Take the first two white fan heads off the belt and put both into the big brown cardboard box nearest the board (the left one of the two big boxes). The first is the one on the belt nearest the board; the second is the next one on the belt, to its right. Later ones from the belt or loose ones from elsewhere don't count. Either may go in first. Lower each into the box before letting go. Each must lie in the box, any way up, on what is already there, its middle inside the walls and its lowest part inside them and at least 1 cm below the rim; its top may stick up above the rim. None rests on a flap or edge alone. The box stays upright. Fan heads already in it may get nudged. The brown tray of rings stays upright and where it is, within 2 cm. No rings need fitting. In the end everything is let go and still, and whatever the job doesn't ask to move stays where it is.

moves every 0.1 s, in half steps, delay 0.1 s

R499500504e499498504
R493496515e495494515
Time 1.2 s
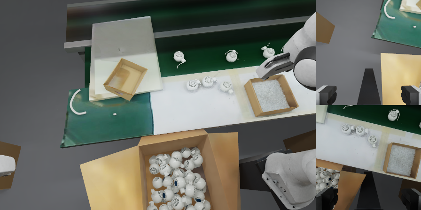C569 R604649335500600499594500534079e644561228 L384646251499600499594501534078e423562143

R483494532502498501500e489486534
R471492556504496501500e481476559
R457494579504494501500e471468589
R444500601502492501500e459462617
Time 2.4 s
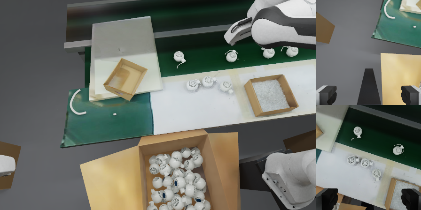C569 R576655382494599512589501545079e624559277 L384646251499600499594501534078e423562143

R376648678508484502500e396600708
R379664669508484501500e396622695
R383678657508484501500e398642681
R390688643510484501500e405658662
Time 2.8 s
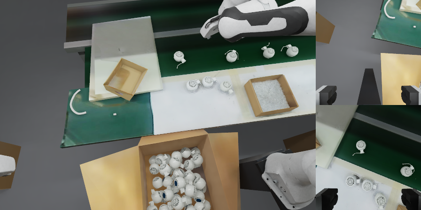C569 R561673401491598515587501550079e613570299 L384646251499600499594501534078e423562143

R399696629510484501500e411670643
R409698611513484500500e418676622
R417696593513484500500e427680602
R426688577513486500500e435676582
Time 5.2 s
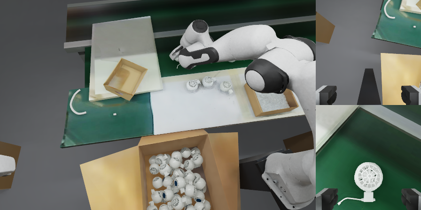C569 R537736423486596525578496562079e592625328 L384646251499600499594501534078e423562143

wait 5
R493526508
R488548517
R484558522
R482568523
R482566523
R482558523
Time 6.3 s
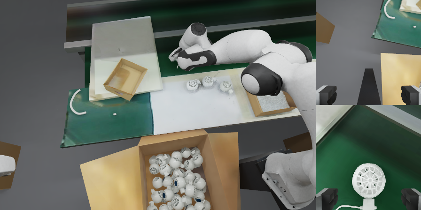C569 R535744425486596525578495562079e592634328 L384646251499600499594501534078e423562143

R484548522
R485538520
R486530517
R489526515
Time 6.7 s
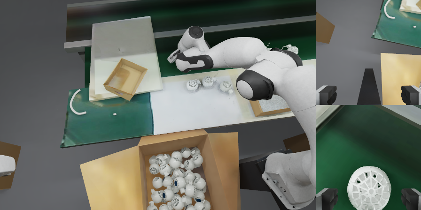C569 R534749427485596525578495562079e592642328 L384646251499600499594501534078e423562143

R489524513
R490524511
R491526510
R493522508
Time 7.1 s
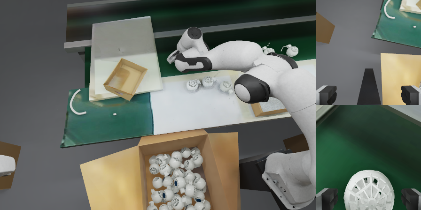C569 R533752428485596525578495562079e592647328 L384646251499600499594501534078e423562143

R494516506
R494510504
R494506504
R497504503
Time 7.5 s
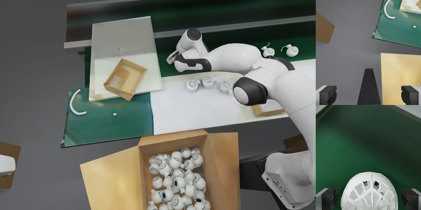C569 R533753429485596525578495562079e592650328 L384646251499600499594501534078e423562143

R497502503
hold
hold
hold
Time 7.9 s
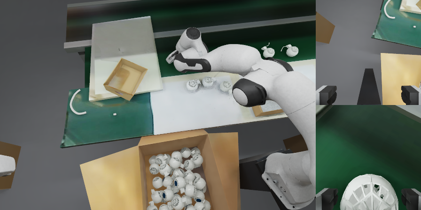C569 R533754429486596525578495562079e593652327 L384646251499600499594501534078e423562143

hold
hold
R501498498499500502494
R501498498499500502494
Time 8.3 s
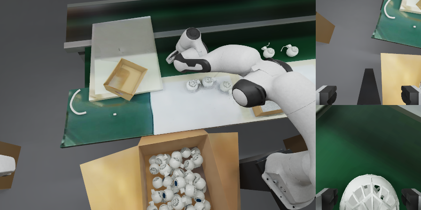C569 R533754429486596525578495562072e593652327 L384646251499600499594501534078e423562143

R501498498499500502489
R501498498499500502489
R501498498499500502489
R501500498499500502489
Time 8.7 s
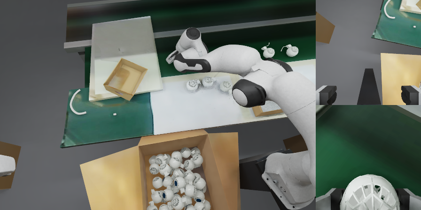C569 R533754429486596525578496562061e593652327 L384646251499600499594501534078e423562143

R501500498499500502494
R501500498500500500494
R506464489500500500494
R509428480500500500504
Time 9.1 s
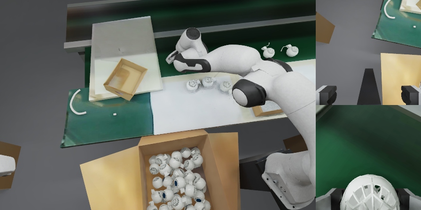C569 R533753429485596525578496562061e592648328 L384646251499600499594501534078e423562143

R514394458
R519370437497496497500
R523368404493492496500
R530374377492488493500
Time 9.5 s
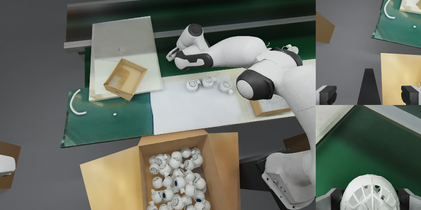C569 R532738424483595525577497563061e592631327 L384646251499600499594501534078e423562143

R530412394494490492500
R534434391494490492500
R534450395496488492500
R534458397498488493500
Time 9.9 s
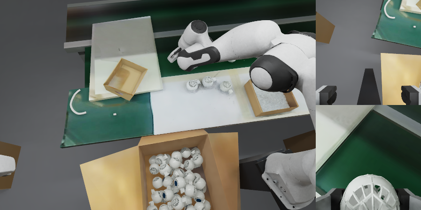C569 R533729412484596522574497567061e592613324 L384646251499600499594501534078e423562143

R532460395498486493500
R529460394498486493500
R528462396498486493500
R526466395500486494500
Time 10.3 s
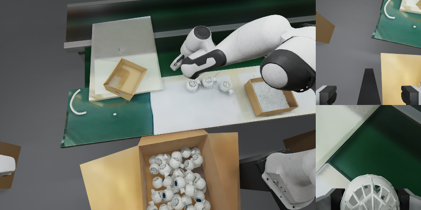C569 R535726396485597518569497572061e592601319 L384646251499600499594501534078e423562143

R526470395500486494500
R527476397500486494500
R525480397500486494500
R525482399500484494500
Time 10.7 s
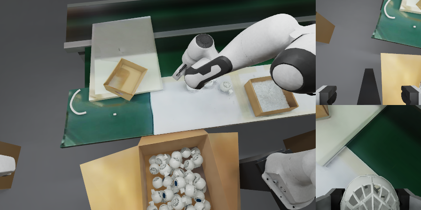C569 R537724381486598515563497577061e592593314 L384646251499600499594501534078e423562143

R524482402500484494500
R523484404500484494500
R523484404500484494500
R524484409500484494500
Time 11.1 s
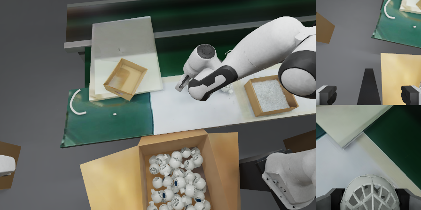C569 R538724366488598512556497582061e592588309 L384646251499600499594501534078e423562143

R524484407500484494500
R524484407500484494500
R523484411502484494500
R523484411502484494500
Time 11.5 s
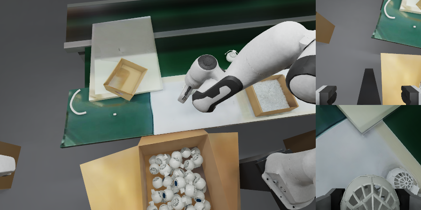C569 R539724353489599510550497587061e591584304 L384646251499600499594501534078e423562143

R523484411502486494500
R522484415502486494500
R522484415501486496500
R522484415501488496500
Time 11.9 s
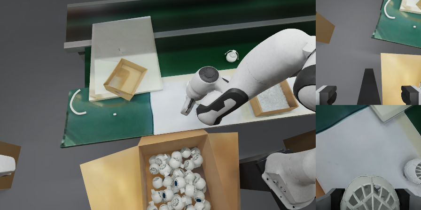C569 R540724336491599507540497592061e590580298 L384646251499600499594501534078e423562143

R520486418501488496500
R521486416501488496500
R519486416501490496500
R517486417501490496500
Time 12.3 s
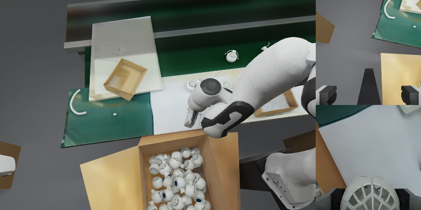C569 R542724322493600504532498595061e589577292 L384646251499600499594501534078e423562143

R517486415501490496500
R515486415501490496500
R516486419501492496500
R514488418501492496500
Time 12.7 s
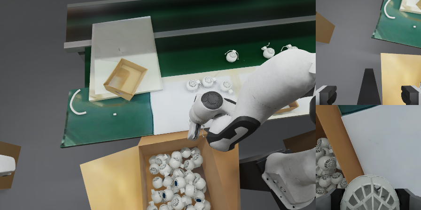C569 R543724309495600502525499597061e588575287 L384646251499600499594501534078e423562143

R514490418501492496500
R514492420503494499500
R514496418503494499500
R512498418503494499500
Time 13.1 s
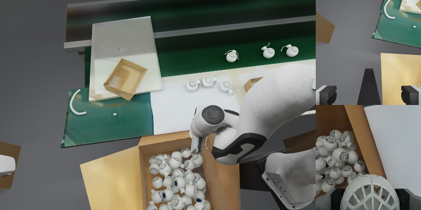C569 R544724295497600501518500598061e586573280 L384646251499600499594501534078e423562143

R512500420501494498500
R509504421501496498500
R509506421501496498500
R507510422500498500500
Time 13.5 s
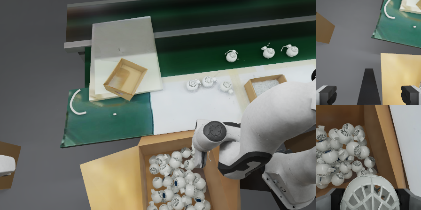C569 R546725281500600500511500599061e583573273 L384646251499600499594501534078e423562143

R506518424502500501500
R503524432502502501500
R502530444
R502532456502504501500
